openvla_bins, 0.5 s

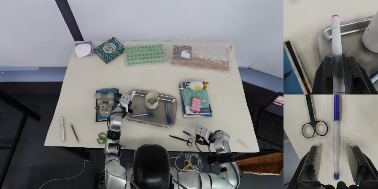R 312 242 1019, -39 23 89, 49 -77 41, 35. L -71 39 1069, 33 -39 86, 91 38 -18, 14. Camera 1052, -2 -45 -89

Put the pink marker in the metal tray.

128 128 128 128 128 128 109 145 135 153 109 140 138 31
